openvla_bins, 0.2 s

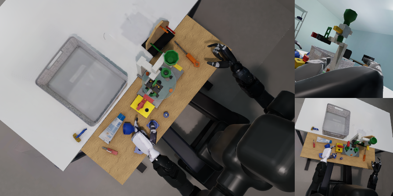R 270 -183 1208, -90 17 -41, -5 -95 -31, 61, tips -31 85 163, -35 162 176, -32 94 110, -52 98 108, -68 101 103. L -8 111 1261, 23 -85 47, -92 -35 -19, 62, tips -7 100 162, -7 183 165, 9 105 109, 27 109 111, 48 115 108. Camera 1351, 0 -10 -99

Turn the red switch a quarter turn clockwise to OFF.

128 128 128 128 128 128 255 128 128 128 128 128 128 128 128 128 128 128 128 128 128 128 124 114 128 103 131 139 255 128 128 128 128 128 128 128 128 128 128 128 128 128 128 128
